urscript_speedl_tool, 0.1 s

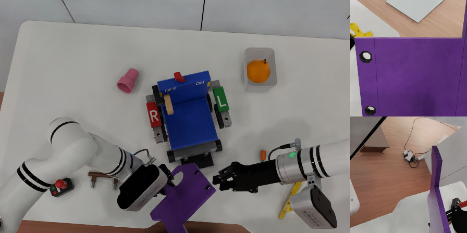R 101 725 78, -75 65 -11, -63 -66 40, 22. L -23 822 79, 48 87 -16, -70 26 -67, 24. Camera 920, 0 95 30, 100 0 0

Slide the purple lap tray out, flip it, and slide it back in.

speedl(in_tool([-0.005, 0.005, 0.084, 0.00, 0.00, 0.00]), a=5) # right
rq_move(163) # right
speedl(in_tool([0.000, 0.000, 0.000, 0.00, 0.00, 0.00]), a=5) # left
rq_move(255) # left
